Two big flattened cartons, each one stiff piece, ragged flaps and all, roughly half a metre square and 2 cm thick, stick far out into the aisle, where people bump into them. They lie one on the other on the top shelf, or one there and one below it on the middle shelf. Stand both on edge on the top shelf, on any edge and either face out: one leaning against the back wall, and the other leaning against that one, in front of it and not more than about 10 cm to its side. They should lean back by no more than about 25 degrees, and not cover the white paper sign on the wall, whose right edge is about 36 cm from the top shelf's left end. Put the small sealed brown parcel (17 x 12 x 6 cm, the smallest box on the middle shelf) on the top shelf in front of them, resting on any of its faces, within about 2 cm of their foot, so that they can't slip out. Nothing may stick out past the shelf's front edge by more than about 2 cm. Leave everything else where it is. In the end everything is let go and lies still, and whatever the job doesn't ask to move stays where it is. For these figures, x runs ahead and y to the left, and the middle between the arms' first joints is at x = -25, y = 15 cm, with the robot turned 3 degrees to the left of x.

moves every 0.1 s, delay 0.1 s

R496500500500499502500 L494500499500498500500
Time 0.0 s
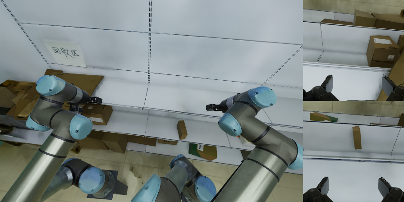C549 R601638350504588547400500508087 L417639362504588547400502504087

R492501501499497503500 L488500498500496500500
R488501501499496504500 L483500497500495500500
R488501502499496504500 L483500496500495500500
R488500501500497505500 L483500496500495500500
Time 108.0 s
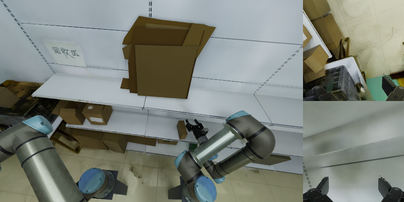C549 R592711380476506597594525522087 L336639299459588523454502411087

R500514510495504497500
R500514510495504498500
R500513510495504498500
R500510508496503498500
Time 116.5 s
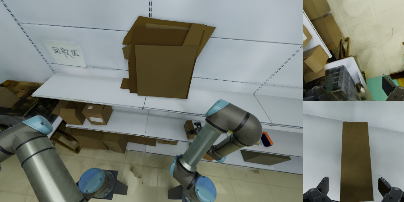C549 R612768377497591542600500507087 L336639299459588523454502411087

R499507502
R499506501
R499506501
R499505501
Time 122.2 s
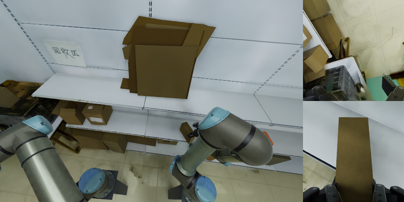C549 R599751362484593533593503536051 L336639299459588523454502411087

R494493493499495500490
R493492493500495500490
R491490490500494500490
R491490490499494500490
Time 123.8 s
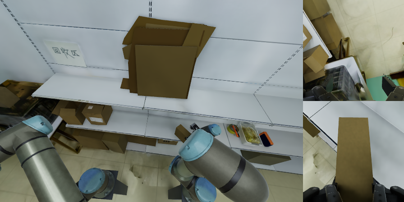C549 R587737349476594525580504560051 L336639299459588523454502411087

R491489493500495500490
R491488494500495500490
R492487494501495499490
R492487495501495499490
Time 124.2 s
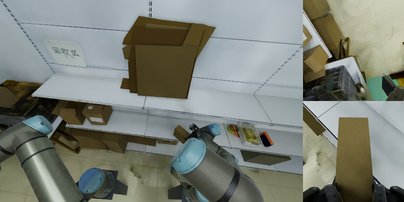C549 R584733347475594524576504565051 L336639299459588523454502411087

R491487494501495499490
R491487494500495500490
R492487494500495500490
R492487495500496500490
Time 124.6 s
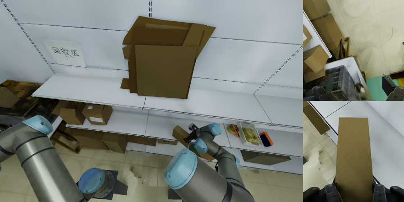C549 R581728345474594523572504569051 L336639299459588523454502411087

R492487496501496500490
R492486497501496500490
R492485498501496500490
R492485497500496500490
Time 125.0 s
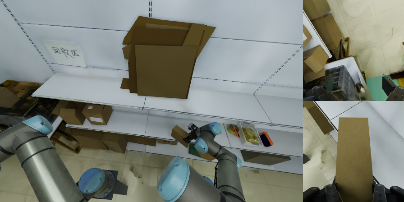C549 R578724343472594522569503573051 L336639299459588523454502411087

R492485497500496500490
R492486497500496500490
R492486498500496500490
R492486498500496500490
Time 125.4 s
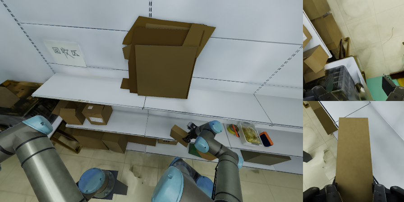C549 R575719342471594521565503576051 L336639299459588523454502411087

R493485498500496500490
R493485498500496500490
R493485498500497500490
R492485499500497500490
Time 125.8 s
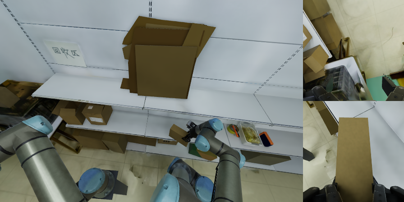C549 R572713341470593519562504579051 L336639299459588523454502411087

R493485499501497500490
R493484499501496500490
R493484498500496500490
R492485498500496500490
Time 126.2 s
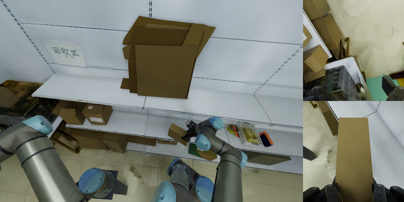C549 R570708340469593519559503581051 L336639299459588523454502411087

R493486499500497500490
R493485499500497500490
R493484500500497501490
R493484499500496501490
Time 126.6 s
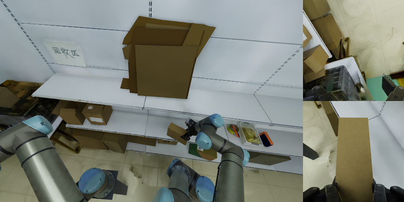C549 R567703340468593517555503583051 L336639299459588523454502411087

R493485499500496501490
R493484499500497500490
R493485499500497500490
R493485500501497500490
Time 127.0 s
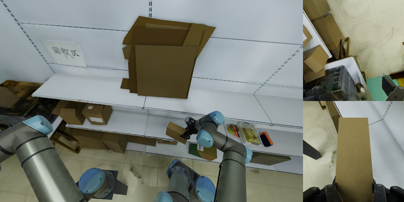C549 R565697340467593516552504585051 L336639299459588523454502411087

R493485500500496500490
R493484501500497501490
R493484501500497501490
R494485501500497501490
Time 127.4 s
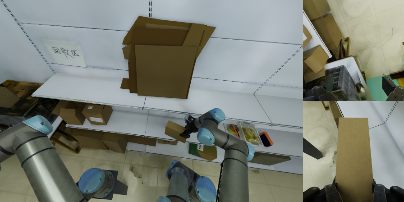C549 R562692340466593515548504587051 L336639299459588523454502411087

R493485500500497501490
R493484500500497501490
R493485501500497501490
R494485501500496500490
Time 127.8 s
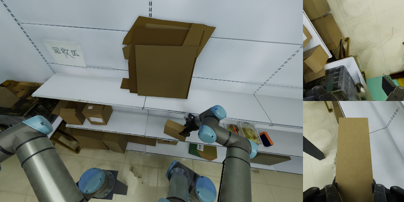C549 R560686340464592514545505589051 L336639299459588523454502411087

R494485502500497500490
R494485502500497501490
R493485503500497501490
R493485502500497501490
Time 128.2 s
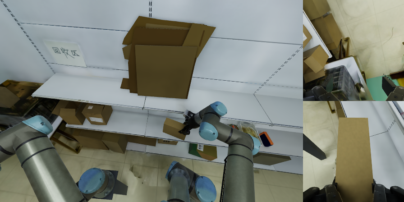C549 R558681340463592512542505591051 L336639299459588523454502411087

R493485502500497501490
R494484502500497501490
R494485503500496501490
R494485503500497501490
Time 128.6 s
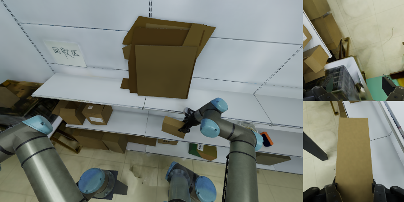C549 R555675341461592511538505592051 L336639299459588523454502411087

R494486503500497501490
R494485503500497501490
R493485504499497501490
R493485504499497501490
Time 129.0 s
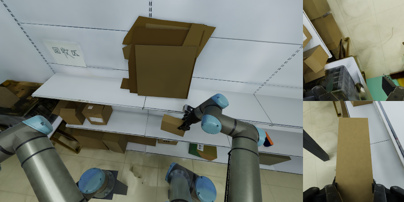C549 R553670342460591510535505594051 L336639299459588523454502411087

R493485504500497501490
R494485504500497501490
R494485504500497501490
R494485504500497501490
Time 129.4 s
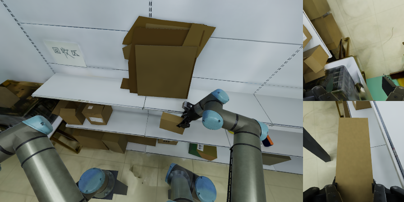C549 R551664343459591508532506595051 L336639299459588523454502411087

R494485504500497501490
R494485505
R494486505500497501490
R494486505
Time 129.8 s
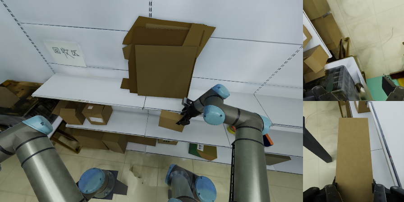C549 R549659345457590507529506596051 L336639299459588523454502411087

R494486506500497501490
R493485506500497501490
R493485506500497501490
R494486505500497501490
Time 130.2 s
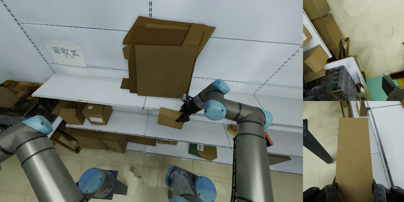C549 R547654347456590506525506597051 L336639299459588523454502411087

R494487507
R494487508500498501490
R494487510
R494487510500498501490
